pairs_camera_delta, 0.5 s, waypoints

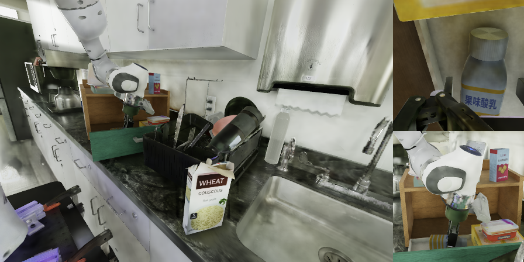R -373 4 829, -36 84 40, 41 52 -75, 74. Camera 352, 9 -94 -32

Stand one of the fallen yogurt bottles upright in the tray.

position x=+1 y=+2 z=+5 rotation rx=+0.0 ry=+0.1 rz=+0.1 grip=-1
